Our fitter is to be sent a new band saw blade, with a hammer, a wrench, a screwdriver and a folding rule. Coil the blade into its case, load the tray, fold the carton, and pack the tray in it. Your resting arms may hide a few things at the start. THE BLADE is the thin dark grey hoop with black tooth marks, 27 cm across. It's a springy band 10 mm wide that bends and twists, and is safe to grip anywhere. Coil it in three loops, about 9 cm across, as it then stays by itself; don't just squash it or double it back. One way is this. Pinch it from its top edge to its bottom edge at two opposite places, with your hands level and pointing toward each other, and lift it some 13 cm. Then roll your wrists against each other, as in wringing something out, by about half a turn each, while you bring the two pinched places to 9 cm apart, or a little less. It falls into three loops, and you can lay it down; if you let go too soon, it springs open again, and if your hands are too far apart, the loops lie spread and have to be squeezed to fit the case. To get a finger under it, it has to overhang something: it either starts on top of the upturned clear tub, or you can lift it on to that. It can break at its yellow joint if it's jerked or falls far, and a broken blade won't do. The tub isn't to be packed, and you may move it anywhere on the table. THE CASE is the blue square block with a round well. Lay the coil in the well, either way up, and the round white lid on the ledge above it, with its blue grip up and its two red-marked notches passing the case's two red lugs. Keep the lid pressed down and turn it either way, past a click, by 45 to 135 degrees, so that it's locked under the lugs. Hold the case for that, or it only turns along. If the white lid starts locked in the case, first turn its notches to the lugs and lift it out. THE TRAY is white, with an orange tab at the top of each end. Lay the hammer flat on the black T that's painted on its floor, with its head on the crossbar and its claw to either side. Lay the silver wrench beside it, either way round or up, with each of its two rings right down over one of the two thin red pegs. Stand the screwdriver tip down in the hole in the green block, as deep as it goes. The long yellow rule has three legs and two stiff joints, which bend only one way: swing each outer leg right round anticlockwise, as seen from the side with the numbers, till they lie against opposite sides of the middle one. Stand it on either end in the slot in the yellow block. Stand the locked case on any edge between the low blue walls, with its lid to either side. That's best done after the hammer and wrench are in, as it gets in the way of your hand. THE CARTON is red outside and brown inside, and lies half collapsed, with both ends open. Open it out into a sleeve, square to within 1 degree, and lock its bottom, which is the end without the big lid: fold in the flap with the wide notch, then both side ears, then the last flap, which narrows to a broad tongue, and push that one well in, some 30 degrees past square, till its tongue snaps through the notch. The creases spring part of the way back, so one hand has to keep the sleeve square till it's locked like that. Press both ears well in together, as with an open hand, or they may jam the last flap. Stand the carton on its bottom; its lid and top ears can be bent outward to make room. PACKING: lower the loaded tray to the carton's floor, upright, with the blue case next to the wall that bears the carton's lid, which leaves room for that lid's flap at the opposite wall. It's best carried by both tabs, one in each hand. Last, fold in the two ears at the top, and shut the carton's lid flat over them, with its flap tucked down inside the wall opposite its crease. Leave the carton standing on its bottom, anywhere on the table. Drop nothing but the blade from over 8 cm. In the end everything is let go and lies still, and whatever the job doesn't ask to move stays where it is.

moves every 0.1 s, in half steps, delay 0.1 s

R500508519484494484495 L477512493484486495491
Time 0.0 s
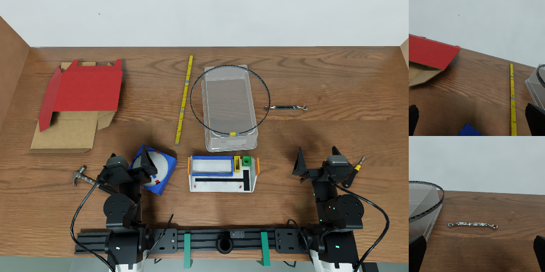C568 R577661309501506600600494499092 L444661307485509598596479516093

R501516540468490468495 L453522486465470490491
R499518555455482454491 L429520482454454488486
R495490563459472446494 L411502479456444487490
R496472571467464446491 L401504476454438488485
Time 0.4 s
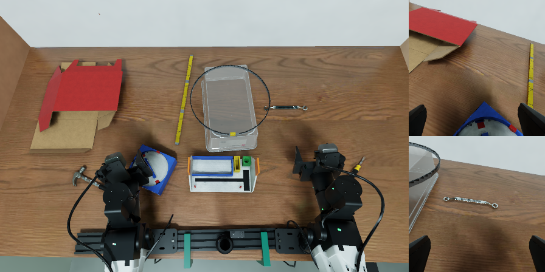C568 R578670314499531595598482507084 L438669305474534590593482533077

R495474575467458446493 L401508474452436489489
R496484577464452449490 L401510476453434492485
R497484579465448451493 L401510476453434497489
R499482585468442456491 L398510473451434499484
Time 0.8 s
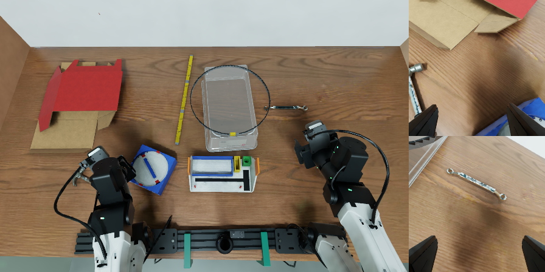C568 R577674324492560580588466534071 L424675300454564561577495564057

R498480589470438461493 L396508473450436502489
R499484593471434470490 L397508475451438506484
R500486595473430475493 L397510475450440508489
R500488597475428483489 L414520482468454511493
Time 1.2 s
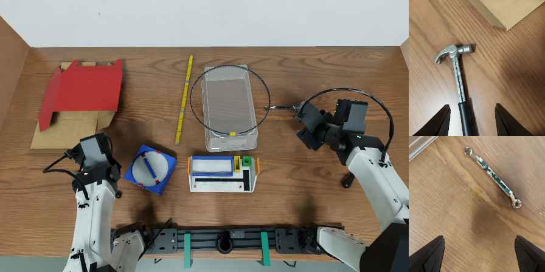C568 R578677334484582554567468568059 L410682295444581518555521581036

R499492599477424489492 L432530491485468511500
R499496604478424499489 L458516495496482512500
R499500606481422506492 L475502496499488509500
R499506606484424516489 L484494495501492508500
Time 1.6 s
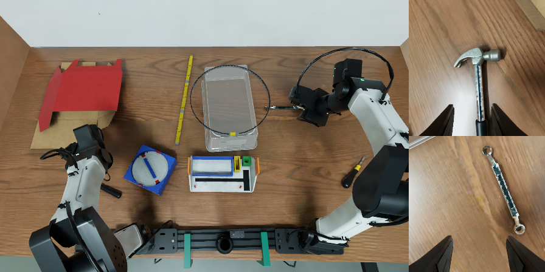C568 R578680347473593522537489592044 L402687294441581500543532584033

R499510606486426521492 L484492497503492508500
R494526584500444519500 L484494497502492506500
R491546562513464515500 L486494496502492506500
R490526528512480511500 L487494498502492506500
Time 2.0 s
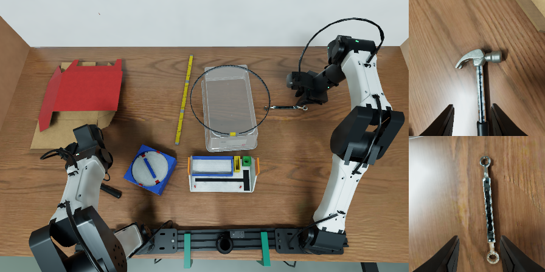C568 R578686359462592497506506600035 L402687294440580499543532584033

R492502521511490509500 L487494498502492506500
R494492521511494507500 L487494498502492506500
R496492518508496506500 L487494498502494506500
R496494518508498506500 L487494498502494506500
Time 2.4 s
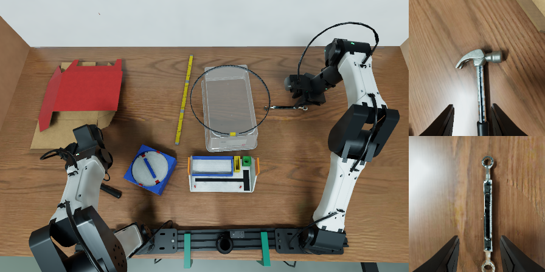C568 R577688360460592496500504600035 L402687294440580499542532585033

R496496518508498506500 L487494498502494506500
R497498516506498506500 L489494497502494506500
R496498514504500505500 L489494497502494506500
R497498516506500504500 L489494497502494506500
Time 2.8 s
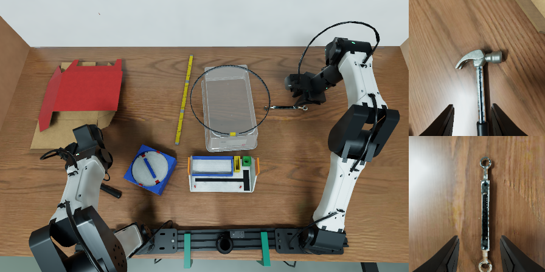C568 R577687360460592497499503600035 L402687294440580500542532585033

R497498516506500504500 L489494497502494506500
R496500514504500505500 L489494497502494506500
R496498514504500505500 L490496495501494504500
R496500514506500504500 L492496496501494504500
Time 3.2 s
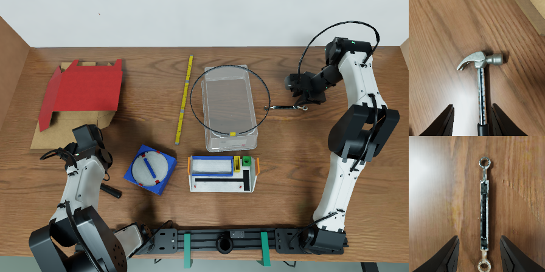C568 R577687361460592497499503600035 L401686294439579499541532585032

R496498514504500505500 L496498499
R497498509504500505500
R496500512504500505500
R496500512504500505500
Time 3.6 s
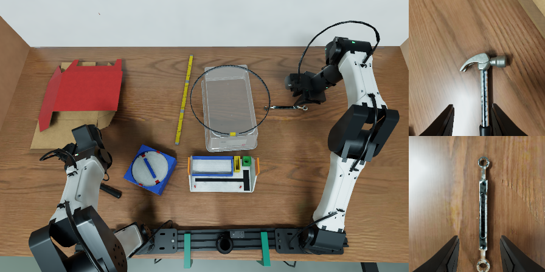C568 R577687361460592497499502600035 L400686293438579498539533586032

R496500512504500505500
R496500512504500505500
R496500512504500505500
R496500512504500505500
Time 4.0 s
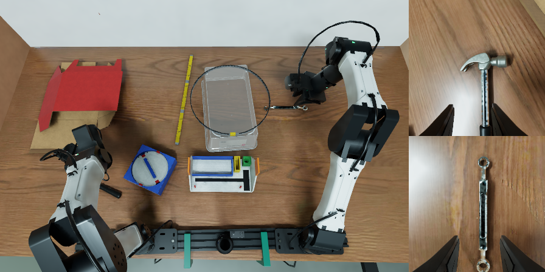C568 R577687361460592497499502600035 L400686293438579498539533586032

R497498511504500505500
R498498507
R499498504
hold
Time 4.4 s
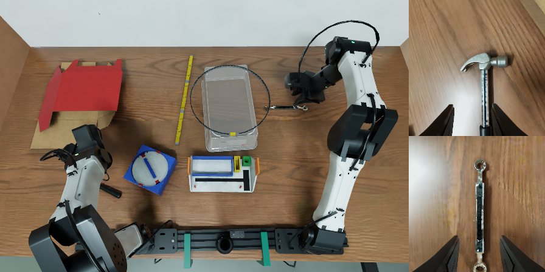C568 R577687362458591498499501600035 L400686293438579498539533586032

hold
hold
R494528502 L489518506
R488552502 L481534506
R485552488 L486536496
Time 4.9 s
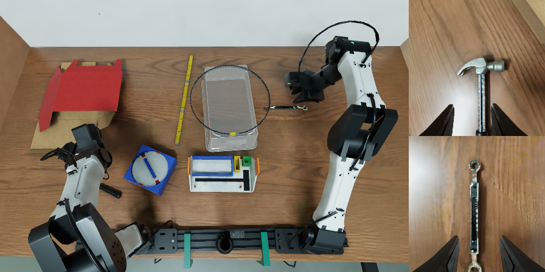C568 R577689364458591501499498600035 L399687295437578500538530588032

R485544480492502501500 L491548486490504495500
R485538486 L492556484489506493500
R482536483494502500500 L494562481487506492500
R482520485 L503548478487506492500
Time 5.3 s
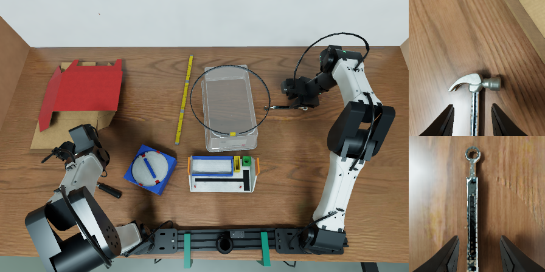C568 R577698364458591501499499600035 L394692297435576501536529589032

R482518485 L508540480489508491500
R484520489 L509536482491506492500
R485522486 L509538482491506492500
R484520484 L513538481491506490500
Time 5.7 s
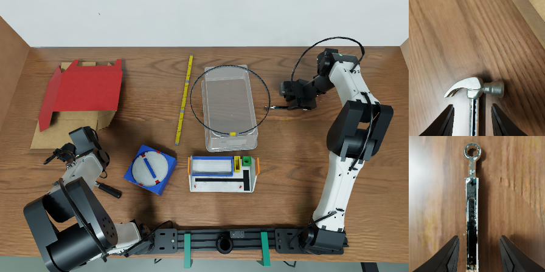C568 R576701364458591501500499600035 L393695297435576500536531588032

R486516484 L512536479491506490500
R486512484494502500500 L510536480493504492500
R487508485 L511538482493504492500
R487506485 L513538481491506490500
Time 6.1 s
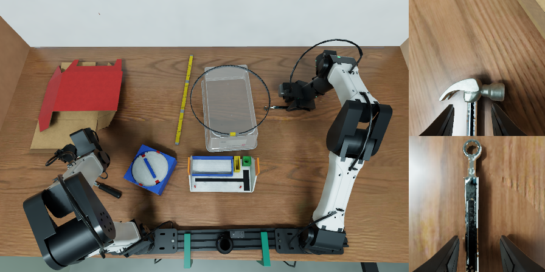C568 R575703363458591501500499600035 L392698297435576500536531588032

R487502487 L513532481491506490500
R487502487 L515526480493506492500
R487502487 L515522480493504492500
R487502487 L515522480493504492500
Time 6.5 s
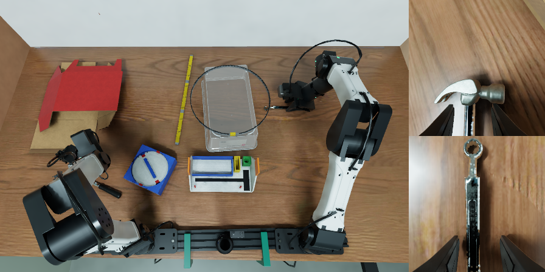C568 R575703363458591501500499600035 L392699297435576500537531588032

R487502487 L515520482493504492500
R489502487 L515520482493504492500
R491498490 L515520482493504492500
R496494495 L515520482493504492500
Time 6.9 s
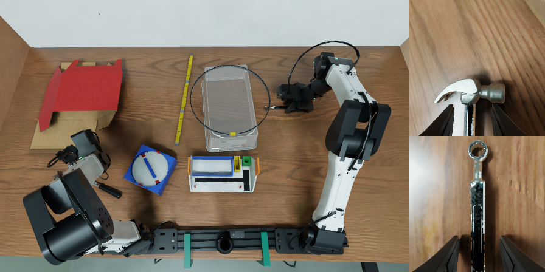C568 R574704362458591499500501600035 L392700297435576500537531588032

R496494495 L515520482493504492500
R496494495 L512518485494504494500
R496494495 L507512489496504495500
R496494495 L504506494
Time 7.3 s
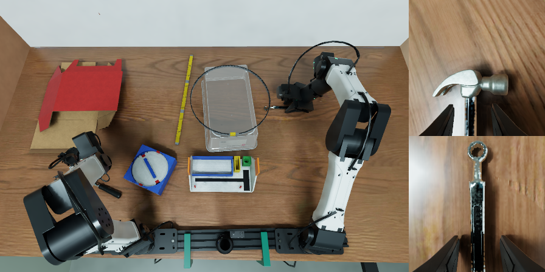C568 R574704362458591499500501600035 L393701295437578499539532587032

R496494495 L503504497
R496494495 L503504497
R496494495 L503504497
R499494496 L503504497
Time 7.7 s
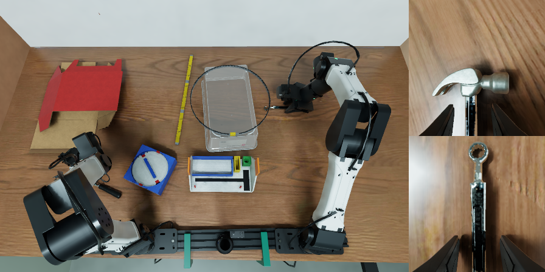C568 R574704362458591499501501600035 L393702295438578499539532586032

R500494500 L503504497
R503494501 L503504497
R503494501 L503504497
R503494501 L503504497
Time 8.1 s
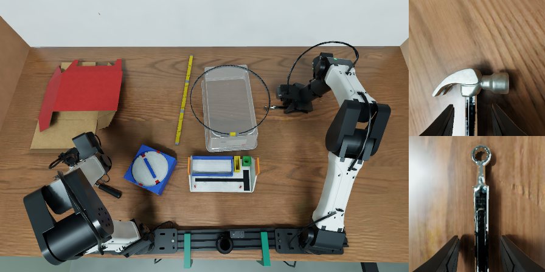C568 R573704361457590499500502600035 L393702295437578499539533586032

R503494501 L503504497
R503494501 L503504497
R503494501 L503504497
R503494501 L503504497
R503494501 L503504497
R503492503 L503504497
R505492503502498499500 L503504497
R506492504 L503504497
R506492504 L503504497
R504494505 L503504497
R504496505 L503504497
R504494505 L505504496
R503494503 L505504496
R503494503 L505504496
R504494505 L505504496
R503494503 L503504497
R504494505 L505504496
R504494505 L505504496
R504494505 L505504496
R504494505 L503504497
R504494505 L505504496
R504494505 L505504496
R504496505 L505504496
R504494505 L503504497
R504494505 L503504497
R504494505 L503504497
R504496505 L505504496
R504494505 L503504497
R503496503 L503504497
R504496505 L503504497
R503496503 L503504497
R504494505 L503504497
R503496503 L503504497
R504496505 L503504497
R504494505 L503504497
R504494505 L503504497
R504494505502500499465 L503504497499500498468
R504496505502500499465 L503504497499500498468
R504494505502500499489 L500498500500500500490
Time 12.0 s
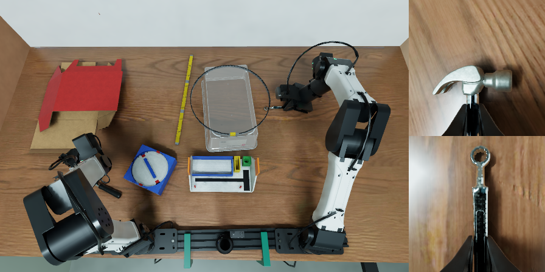C568 R573704361457590499500502600011 L393702295438579499540532586010

R504496505502500499491 L501498502500500500491
R504496505502500499491 L501498502500500500491
R504494505502500499491 L501498502500500500491
R510466505 L501470502
R516436505 L501442502
R523408499508500497491 L499404509
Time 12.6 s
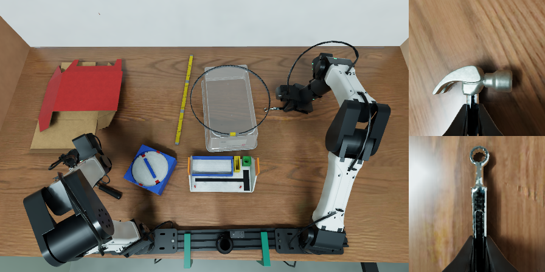C568 R573702360457590496500505600010 L395702293440580497541534585010

R525396492512500498491 L488370527511502509491
R518396446512500498491 L490338539517510513491
R516402408512500498491 L502328539517516513491
R510416379508500497491 L520330534516526511491
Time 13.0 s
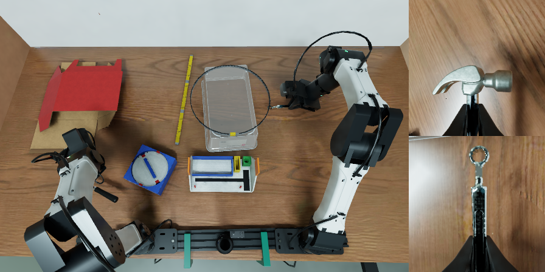C568 R573689353457590496499504600010 L398687290444583495544535583010

R507428374506500498491 L533334535516534510491
R506438372 L554344530513546506491
R506442372 L573354529512554504491
R508450390 L595376525511568503491
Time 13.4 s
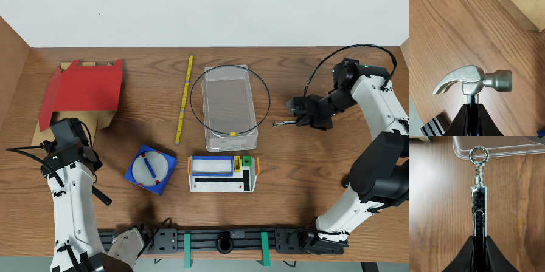C568 R572676331457590497499502600010 L406666290445584506558533574010

R507458407 L609394523513576502491
R507480445 L621418517511582501491
R508496474 L626434513510584499491
R510506491 L628450512510584499491
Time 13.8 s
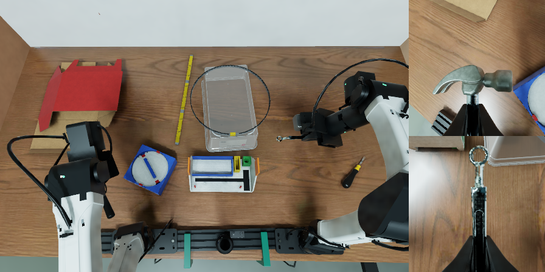C568 R572669317458591500499499600010 L425654291455585527584530544010

R510506492 L630458510512584498491
R511504494 L630464505512582498491
R511504494 L631468501511580496491
R511504494 L630470499511578496491
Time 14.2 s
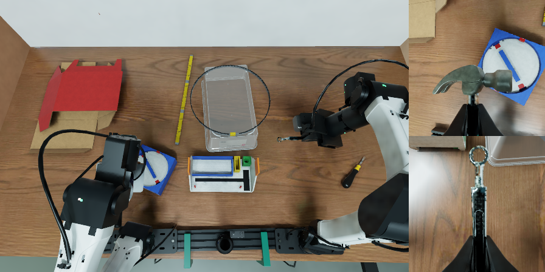C568 R572669317458591500498499600010 L448652291476586545596528499010

R511504494 L630472497511578494491
R511504494 L629472495511578494491
R511504494 L632472496511578494491
R507504496 L634474498511580494491
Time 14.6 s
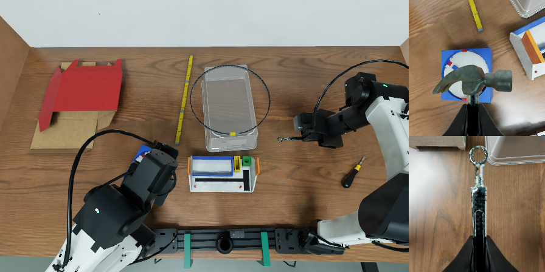C568 R572669317458591500499499600010 L469651289500585552586526457010

R503502497 L635476495511582494491
L637484493511586494491
L637494486511588496491
L635514483512590498491
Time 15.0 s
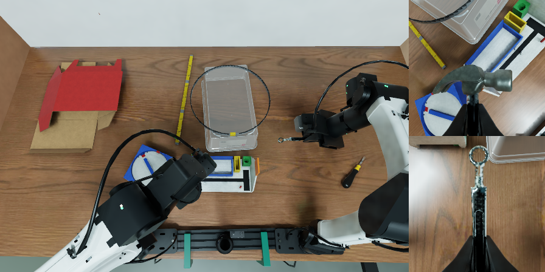C568 R573669317458591500499500600010 L491651289525583550561526425010

L632534477510590499491
L620558475508584499491
L611574474508580499491
L587584471506566500491
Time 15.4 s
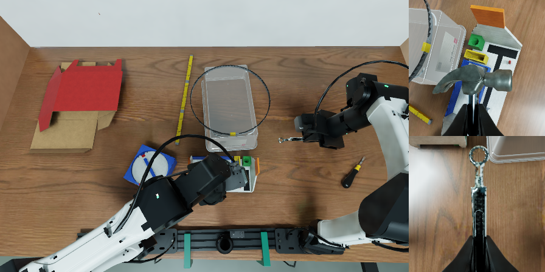C568 R573669317458591500499500600010 L512659289545580539527529408010

L569584473506554500491
L543566477506536498491
L528554482503524497491
L516524486503514497491
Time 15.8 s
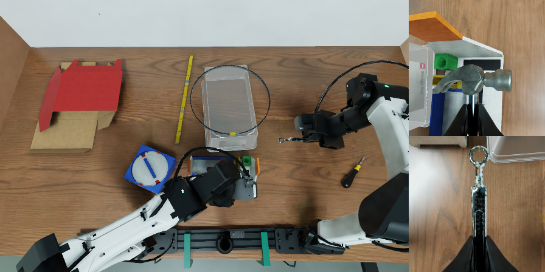C568 R573669316458591500499500600010 L520676287552580528504530405010

L516502491503510497491
L517486494504508494491
L520482496504506492491
L520482496504506492491
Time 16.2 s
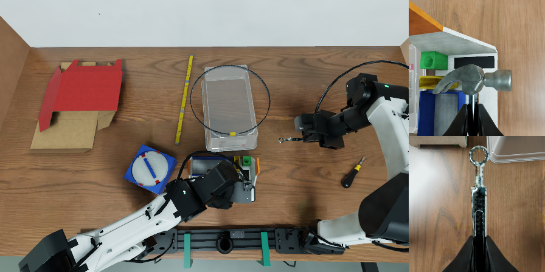C568 R573669316458591500499500600010 L520680285552581526501530405010

L518482498504504494491
L518482498504504494491
L518482498504504494491
L518482498504504494491
L518482498504504494491
L518482498504504494491
L515482499504504494491
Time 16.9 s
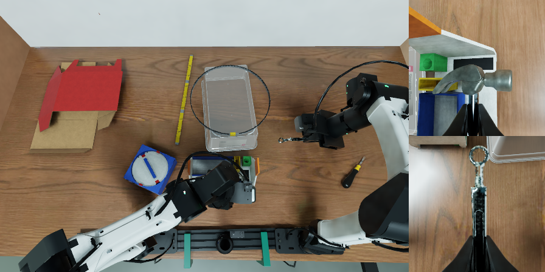C568 R573669316458591499499500600010 L521679285553581526500530405010

L511484503503502495491
L509484503
L509486503
L509486503
L509484503
L509486503
L509486503
L509484503
L509486503
L509486503
L509486503
L509486503
L509484503
L509486501
L509486503
L523488507504502492491
L537490511507502489491
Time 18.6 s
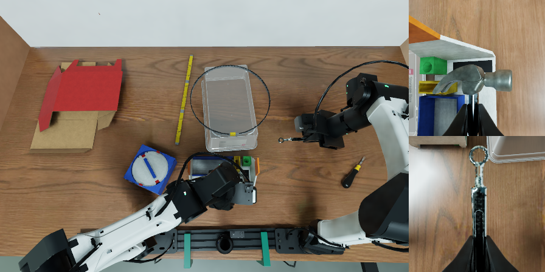C568 R573669316458591499499500600010 L522679285554580526500531405010

L532504515506502492491
L519520519
L508532523
L498540520
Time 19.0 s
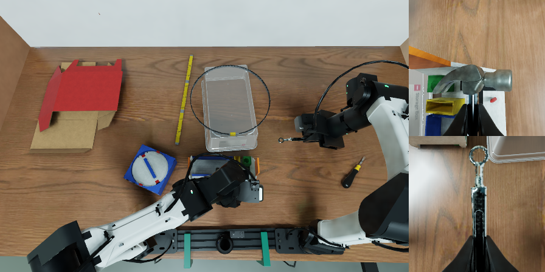C568 R573669316458591499499500600010 L528679287559576528500535406010

L488538515
L483538512497500505491
L487534511
L487532511
